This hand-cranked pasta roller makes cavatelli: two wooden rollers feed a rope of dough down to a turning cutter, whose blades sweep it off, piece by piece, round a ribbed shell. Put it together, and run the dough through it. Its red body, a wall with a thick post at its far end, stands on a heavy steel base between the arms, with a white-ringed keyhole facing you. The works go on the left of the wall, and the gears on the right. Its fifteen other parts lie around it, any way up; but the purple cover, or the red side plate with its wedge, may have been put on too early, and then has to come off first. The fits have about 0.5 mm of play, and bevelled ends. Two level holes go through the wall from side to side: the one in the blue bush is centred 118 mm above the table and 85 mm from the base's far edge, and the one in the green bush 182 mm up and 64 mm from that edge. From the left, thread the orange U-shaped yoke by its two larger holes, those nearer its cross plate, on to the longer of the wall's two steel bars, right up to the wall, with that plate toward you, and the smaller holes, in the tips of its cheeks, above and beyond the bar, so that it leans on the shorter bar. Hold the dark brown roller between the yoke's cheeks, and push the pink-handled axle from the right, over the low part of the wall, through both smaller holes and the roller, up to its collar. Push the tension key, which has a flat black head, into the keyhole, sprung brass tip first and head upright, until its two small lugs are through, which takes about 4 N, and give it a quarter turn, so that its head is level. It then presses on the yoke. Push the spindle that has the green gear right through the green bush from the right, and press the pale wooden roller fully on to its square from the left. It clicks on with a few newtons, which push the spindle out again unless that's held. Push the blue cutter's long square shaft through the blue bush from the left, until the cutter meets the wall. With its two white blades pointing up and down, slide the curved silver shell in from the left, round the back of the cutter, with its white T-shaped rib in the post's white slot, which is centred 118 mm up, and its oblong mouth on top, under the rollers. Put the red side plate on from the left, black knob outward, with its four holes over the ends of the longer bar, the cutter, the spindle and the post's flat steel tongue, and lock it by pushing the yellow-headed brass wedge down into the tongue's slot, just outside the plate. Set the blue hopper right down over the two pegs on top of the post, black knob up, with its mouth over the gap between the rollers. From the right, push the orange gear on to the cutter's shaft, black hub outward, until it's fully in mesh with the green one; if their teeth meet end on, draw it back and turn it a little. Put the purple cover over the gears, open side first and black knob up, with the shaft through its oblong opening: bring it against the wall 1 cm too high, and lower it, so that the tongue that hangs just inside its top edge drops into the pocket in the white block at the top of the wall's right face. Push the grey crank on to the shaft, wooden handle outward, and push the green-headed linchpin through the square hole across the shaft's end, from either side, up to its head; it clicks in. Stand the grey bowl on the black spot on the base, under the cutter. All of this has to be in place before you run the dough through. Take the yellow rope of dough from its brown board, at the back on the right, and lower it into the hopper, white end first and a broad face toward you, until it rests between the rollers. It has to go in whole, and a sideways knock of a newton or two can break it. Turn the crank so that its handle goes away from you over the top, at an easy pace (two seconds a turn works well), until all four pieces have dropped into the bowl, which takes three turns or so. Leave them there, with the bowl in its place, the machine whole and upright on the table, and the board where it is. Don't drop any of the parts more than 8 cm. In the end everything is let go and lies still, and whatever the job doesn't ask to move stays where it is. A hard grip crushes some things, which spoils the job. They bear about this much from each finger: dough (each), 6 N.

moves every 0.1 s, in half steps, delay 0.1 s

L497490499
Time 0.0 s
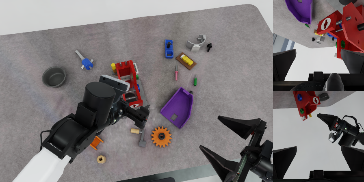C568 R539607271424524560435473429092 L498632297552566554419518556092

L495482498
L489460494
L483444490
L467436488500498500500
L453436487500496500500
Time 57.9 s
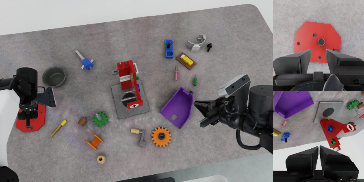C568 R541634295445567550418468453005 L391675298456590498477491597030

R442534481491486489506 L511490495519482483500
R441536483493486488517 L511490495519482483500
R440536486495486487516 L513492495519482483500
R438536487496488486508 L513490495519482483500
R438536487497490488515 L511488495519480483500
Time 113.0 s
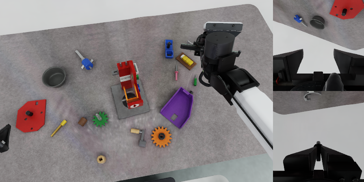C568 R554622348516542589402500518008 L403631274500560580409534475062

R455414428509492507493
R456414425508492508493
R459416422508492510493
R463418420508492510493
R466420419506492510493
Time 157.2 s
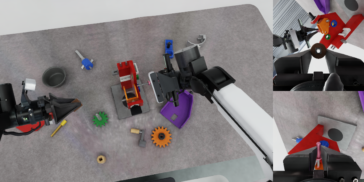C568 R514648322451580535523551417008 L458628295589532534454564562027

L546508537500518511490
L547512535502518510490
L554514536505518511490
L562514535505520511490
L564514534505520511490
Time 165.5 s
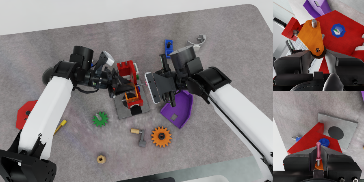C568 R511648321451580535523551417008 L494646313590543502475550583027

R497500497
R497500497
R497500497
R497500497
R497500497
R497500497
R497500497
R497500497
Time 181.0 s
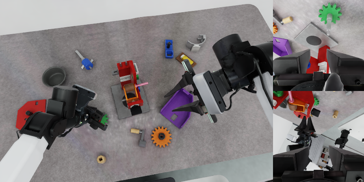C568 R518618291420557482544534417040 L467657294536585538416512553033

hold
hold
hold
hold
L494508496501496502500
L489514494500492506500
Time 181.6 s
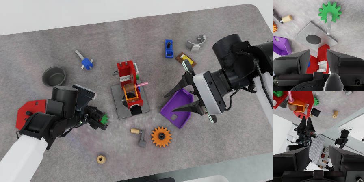C568 R518618290420557482544534417040 L466657294536584540416511553033

L476530490503484512500
L468542485504476516500
L471548493506478515500
L481542506506484510500
L489530509504490505500
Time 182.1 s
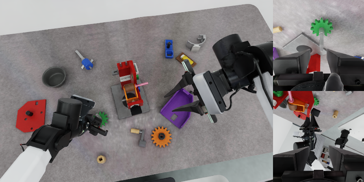C568 R518618290420557482544534417040 L461668291521587545409501541033

L498524512503494501500
L504520514
L504520514
L502516510
L503514507
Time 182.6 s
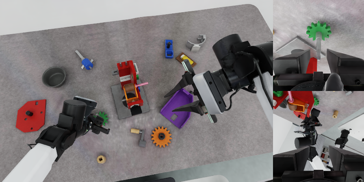C568 R518618290420557482544534417040 L461672293520586547408500539033

L503514507
L501514508
L500510506
L502508504
L500508504
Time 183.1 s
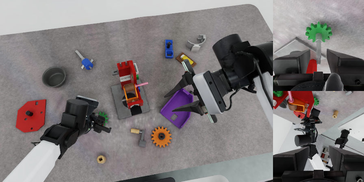C568 R518618290420557482544534417040 L462675295520586547408500539033

L499506503
hold
hold
hold
L500502500501500502467
L500502500499500503467
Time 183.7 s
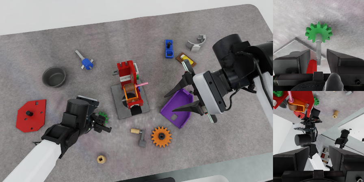C568 R518618290420557482544534417040 L462676295520586547408500539025

L500500500498500501483
L500500500500500500491
L500500500500500500491
L500500500500500500491
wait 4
L500492500
L500486500
L505468496502500499491
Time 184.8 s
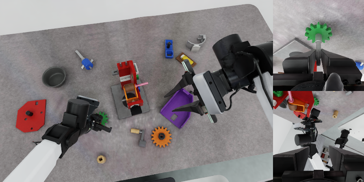C568 R518618290420557482544534417040 L462676295519587546408499539010

L510448498506500498491
L527440487513504490491
L539440475518506486491
L533460480514504488491
L535462479517504484491
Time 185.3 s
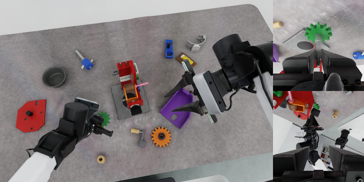C568 R518618290420557482544534417040 L467664291525581553409501541010

L537458469524504479491
L535458475522504480491
L530450479523502477491
L527446471526502474491
L524436468530500468491
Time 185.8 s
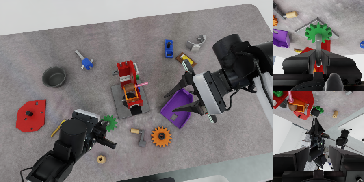C568 R518618290420557482544534417040 L473655283537567565410507543010

L520436474531500465491
L515436483531498465491
L512436486531498465491
R496502500 L514434492530498464491
R493506499 L516432496530500464491
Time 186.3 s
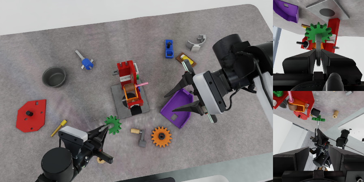C568 R518618290420557482544534417040 L475644278548542577412519544010

R484512498 L522432500530504464491
R475516497 L526430500531506465491
R471518497 L536432498529508466491
R473516498 L539438499528510469491
R481512501 L528452499520508476491
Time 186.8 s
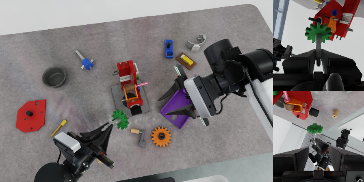C568 R513622289420557481544533417040 L482632278558510581421532552010

R486510502 L524460496518508482491
R487510501 L526466494515510485491
R487510501 L525472492514510486491
R491508504 L520474492512508488491
R493508503 L517476493511506489491
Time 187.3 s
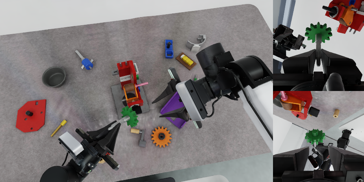C568 R510624288420557481544533416040 L487627278562497578428536559010

R494506502 L511480495508504492491
R494506502 L510482494508504492491
R493506503 L512482493508506492491
R493506503 L515482494508506492491
R495504504 L510484494507504495491
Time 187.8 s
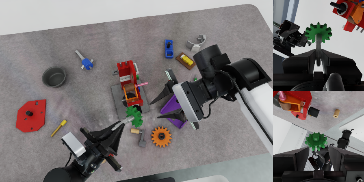C568 R509625287420557481544533416040 L489625277564492576431537562010

R499504503 L506486493505502496491
R500502504 L502488495505502496491
R500502504 L501490497
R500502504 L499490498
R500502504 L499490498
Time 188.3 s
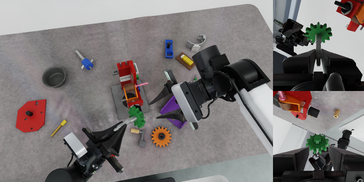C568 R509625288420557481544533416040 L491624277565489575432537564010

L499492498
L499496498
hold
hold
hold
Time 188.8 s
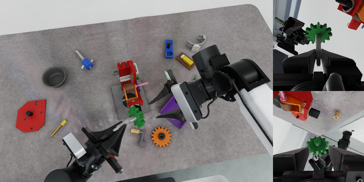C568 R509625288420557482544534417040 L490623276565488575433537564010

hold
R493504499
R488506498
R480512498
R477516497
R481512497
R487508499
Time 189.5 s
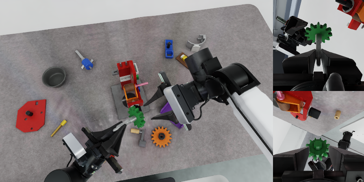C568 R505628287420558481544534417040 L490623276565488575433537564010

R486508497
R486508497
R491504499
R493504499
R490508498
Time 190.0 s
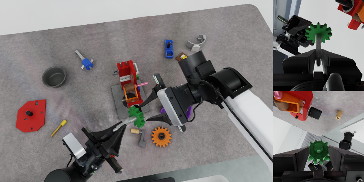C568 R502630287420558481544534417040 L490623276565488575433537564010

R490508498
R493504499
R493504499
R496502500
hold
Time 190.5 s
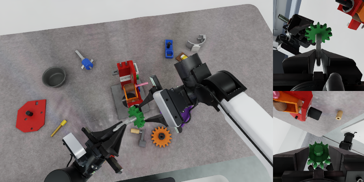C568 R499631286420558481544534417040 L490623276565488575433537564010

hold
hold
R502500499502500499460
R502500499502500499460
R502500499500498500475
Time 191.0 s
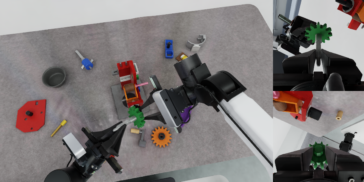C568 R500631286421558482544534417018 L490623276565488575433537564010

R500500500500498500483
R499500498500498500483
R500500500500500500483
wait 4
L502500499500500500514
L502500499500500500514
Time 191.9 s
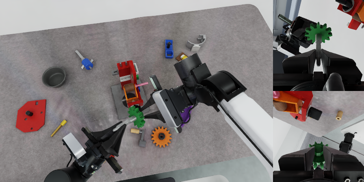C568 R500631286421558482544534417018 L490623276565488575433537565012

L501500502500500500510
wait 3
L497502499
L494502496
L486502486
L480506478
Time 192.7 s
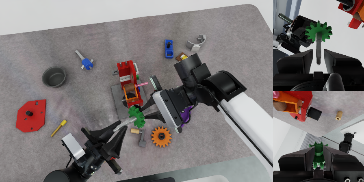C568 R500631286421558481544534417018 L489622275565486575433536565022

L481510475
L484512478
L486512482
L489510485
L491510489
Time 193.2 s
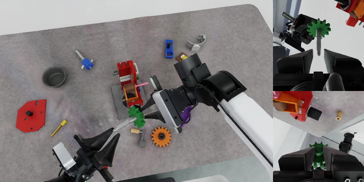C568 R500631286421558482544534417018 L485623271565486575433536565022

L493510488
L493510488
L493508488
L495508493
L498506496
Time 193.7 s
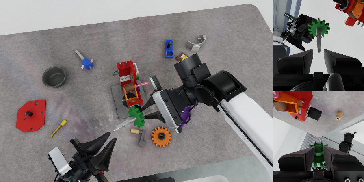C568 R500631286421558482544534417018 L483624268565486575433536565022

L501506497
L501506497
L501506497
L501506497
hold
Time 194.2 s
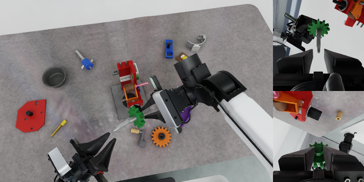C568 R500631286421558482544534417018 L483624268565487575433537565022

hold
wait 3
R508492508504502498490 L498506501494498502500
R518484516507506497490 L498512501491498504500
R536482535510512494490 L494524502481496506500
R550484547512518488490 L488528503476492504500
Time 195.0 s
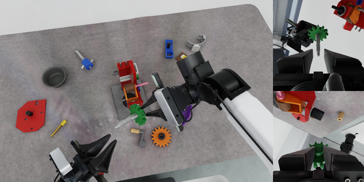C568 R502629290421560486541536416018 L483627267566494575432539562022

R543488541512514488490 L489524505478492505500
R541500541510514487490 L487526505478490505500
R546510548508516488490 L483526505476490506500
R549516555507518486490 L480528504476488506500
R543522558507516486490 L478530505476488506505
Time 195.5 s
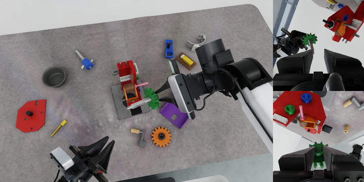C568 R512628301425566501533539414018 L481634267562510578428546551022

R540528559507514486490 L476528506476486506505
R539532562507512486490 L475526508476486506500
R536532565508512488490 L473524507476484506505
R529534566508510488490 L471526508476484506505
R527534565506510489490 L470526506476484506500
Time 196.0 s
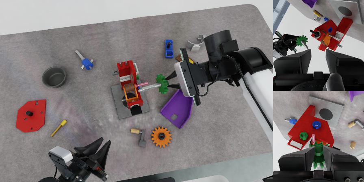C568 R521635315432573512527539412018 L476641268554529579422552535030

R522536564506508489490 L470524506476484506505
R519538566507508491490 L467524505477482507500
R515538561507506491490 L470522506479484507500
R504532550507504491490 L466526506474480506505
R494528544508504492490 L460528503471478508500
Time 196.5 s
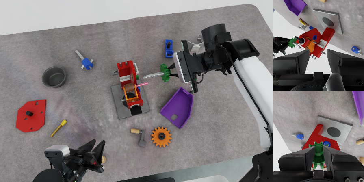C568 R526644330439577519523540412018 L470648269543547577416553515037

R479518522505502496490 L457530501467476509507
R470508506 L459532500466476507505
R473500498 L461530499466474507506
R482500499 L462528498466474507500
R489500500 L466526497467476509500
